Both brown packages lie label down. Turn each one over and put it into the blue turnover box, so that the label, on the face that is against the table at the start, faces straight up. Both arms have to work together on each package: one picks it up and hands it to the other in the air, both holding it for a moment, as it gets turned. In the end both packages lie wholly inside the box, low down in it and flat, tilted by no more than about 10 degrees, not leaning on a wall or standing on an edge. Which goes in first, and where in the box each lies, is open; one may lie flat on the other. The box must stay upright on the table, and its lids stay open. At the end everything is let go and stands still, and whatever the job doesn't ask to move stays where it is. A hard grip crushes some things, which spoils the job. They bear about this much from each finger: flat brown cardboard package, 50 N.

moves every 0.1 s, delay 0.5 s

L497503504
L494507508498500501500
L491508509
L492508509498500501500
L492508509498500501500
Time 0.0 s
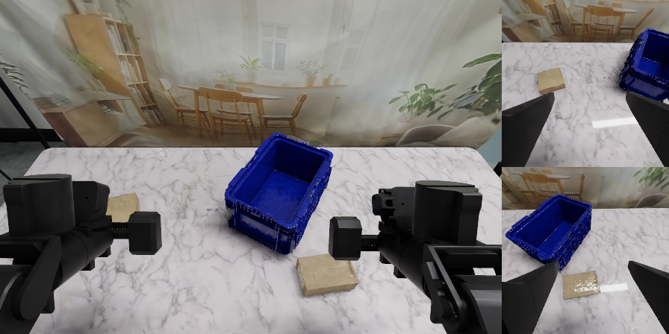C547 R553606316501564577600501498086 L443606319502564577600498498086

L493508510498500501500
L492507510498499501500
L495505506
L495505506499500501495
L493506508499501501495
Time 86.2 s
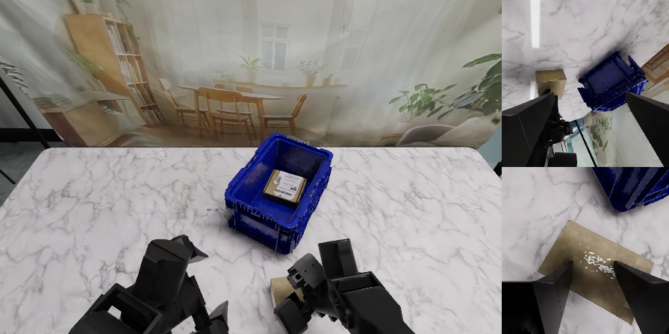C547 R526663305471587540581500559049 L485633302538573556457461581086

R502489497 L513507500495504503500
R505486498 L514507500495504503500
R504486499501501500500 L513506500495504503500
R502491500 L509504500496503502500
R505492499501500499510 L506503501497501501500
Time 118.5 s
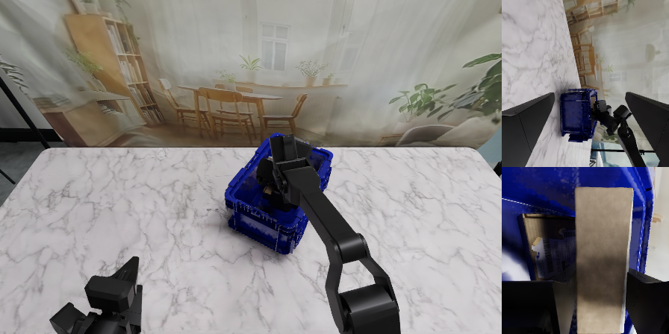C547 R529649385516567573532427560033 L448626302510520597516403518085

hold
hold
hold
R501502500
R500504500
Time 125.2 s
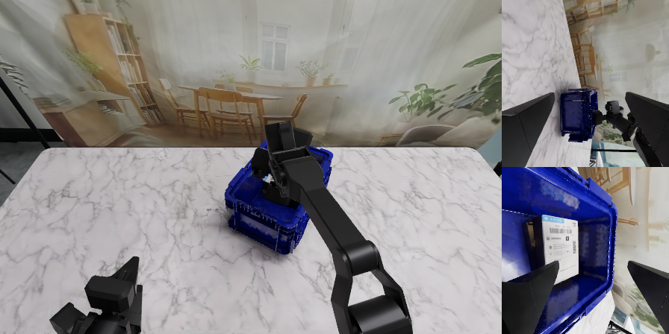C547 R525629378517562577530422556086 L448626302510520597516403518085

R493494488
R494493489499500501500
R494495489498499501500
R494494488
R494494488498500501500
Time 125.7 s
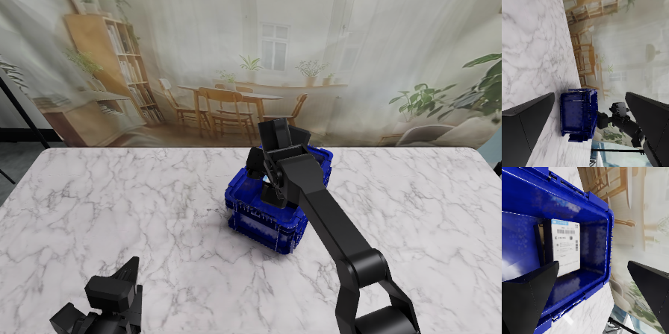C547 R522627372516565574531425558086 L448626302510520597516403518085

R493493487498500501500
R493493487498500502500
R493493488498500502500
R494493488
R494494489498500501500
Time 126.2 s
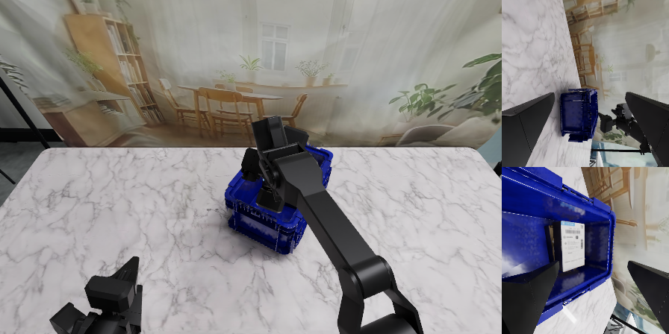C547 R519623366515567572533427561086 L448626302510520597516403518085

R495495490
R496495491498500501500
R496496492
R496494493
R496496493499500501500
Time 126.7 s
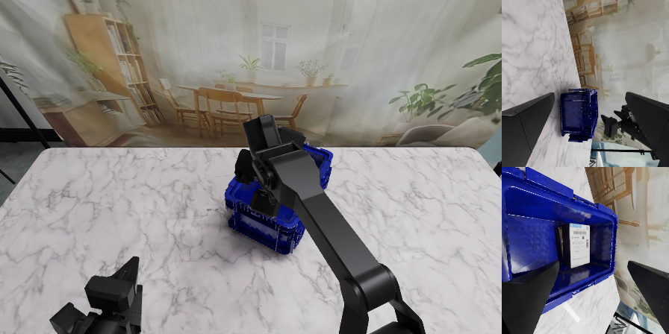C547 R516620360514570570534430563086 L448626302510520597516403518085

R497497494
R498496494
R497497495499499500500
R498498495
R498497496
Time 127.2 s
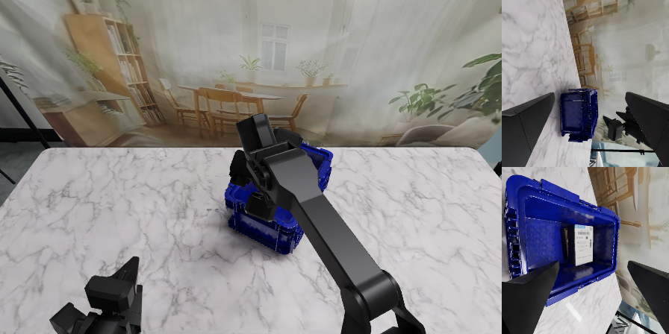C547 R514618356514572568535432565086 L448626302510520597516403518085

R497498496499500501500
R499497496
R498498496
R498499496
R498497496
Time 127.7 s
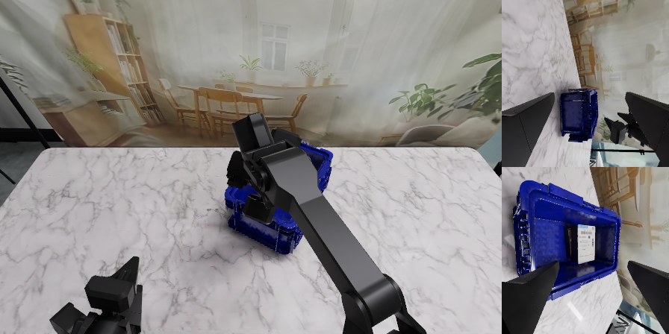C547 R513617354513573567535433566086 L448626302510520597516403518085

R498497496499500500500
R497497496
R498496496
R498499497
R499499498
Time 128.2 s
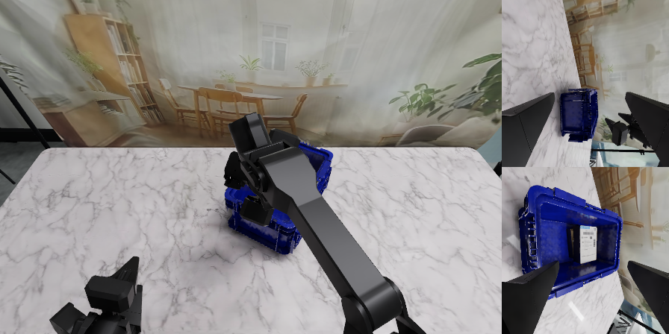C547 R512616352513573567535434566086 L448626302510520597516403518085

hold
hold
hold
hold
hold
